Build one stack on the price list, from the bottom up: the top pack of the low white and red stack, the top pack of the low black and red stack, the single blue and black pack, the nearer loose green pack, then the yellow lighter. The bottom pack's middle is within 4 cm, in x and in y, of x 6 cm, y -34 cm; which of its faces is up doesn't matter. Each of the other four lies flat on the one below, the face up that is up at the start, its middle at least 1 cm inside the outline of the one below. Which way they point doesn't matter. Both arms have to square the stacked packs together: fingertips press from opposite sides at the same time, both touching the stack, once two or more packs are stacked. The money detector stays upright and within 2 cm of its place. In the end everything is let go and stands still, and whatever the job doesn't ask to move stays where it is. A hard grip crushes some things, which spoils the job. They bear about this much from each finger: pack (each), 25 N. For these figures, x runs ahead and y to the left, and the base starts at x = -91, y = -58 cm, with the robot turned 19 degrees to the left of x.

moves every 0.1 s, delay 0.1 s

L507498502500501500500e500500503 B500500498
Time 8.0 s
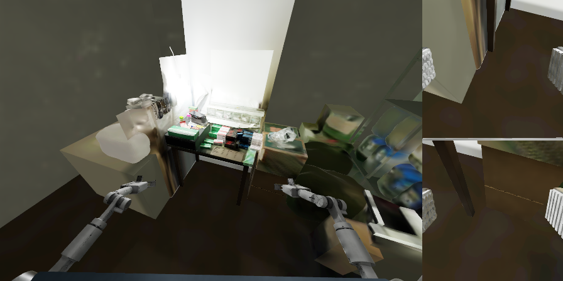C536 R610688387503568573600499496081e608635252 L392686394504565576600498497083e383635259 E500536

R498502498 L523494507499505500500e500499511
R497502499 L549488513498511500500e501498522
R498502499 L572480515498517501500e502496533
R499502499 L590474511497522502500e503494540
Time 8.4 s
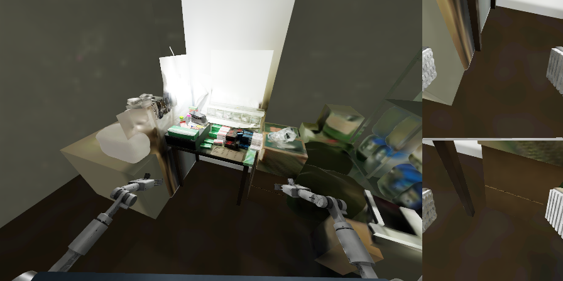C536 R610688387503568573600499496081e608635252 L413682396516568572598497482082e385634266 E500536

R499502499 L603471502496526504500e505491548
L605471490496529507500e507487551
L602472476496532511500e509483554
L590477463496534515500e510479555
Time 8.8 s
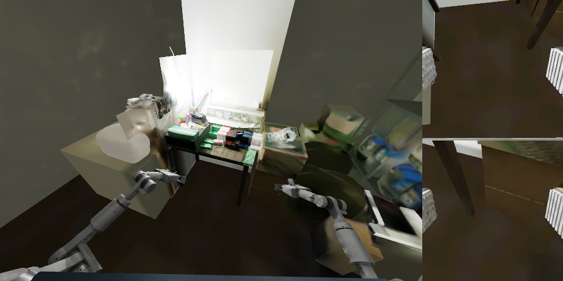C536 R610689387503568573600499496081e608635252 L459670389537575555581502442082e388629286 E500536

L572483455497535519500e512474554
L550490451498534522500e512472550
L529495452499532524500e513470547
L508499458500528525500e512469541
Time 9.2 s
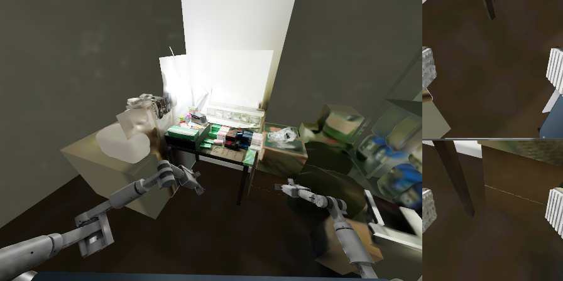C536 R610689387503568573600499496081e608635252 L483667365533589531538518409082e394618306 E500536

L492501466500525526500e512469536
L481501476501521524500e511472531
L478499485501516520500e508476524
L479499492501511516500e506482516
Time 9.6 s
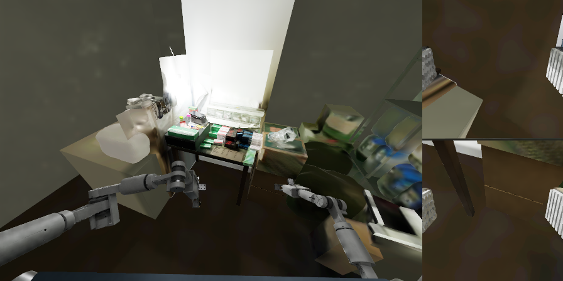C536 R610689387503568573600499496081e608635252 L477668352509596525499525403082e399608319 E500536

L486498499501506509500e503489509
L494498502500502503500e500496504
L497499503
L497500503
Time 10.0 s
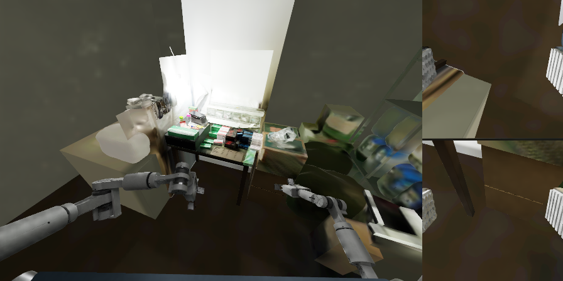C536 R610689387503568573600499496081e608635252 L474667351503597525492525404082e400604322 E500536

L497500503
L497500503
L498500502
hold
hold
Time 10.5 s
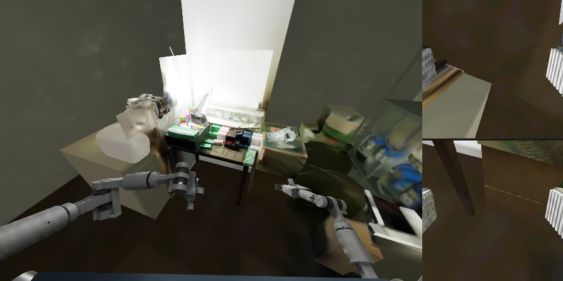C536 R610689387503568573600499496081e607635253 L473667351503597525491525404082e400604322 E500536

hold
R491499502500498500500e500500503
R466495507498492501500e500499512
R435489511497485501500e500498525
R409483511496478500500e500496535
R392478504495472498500e500493545
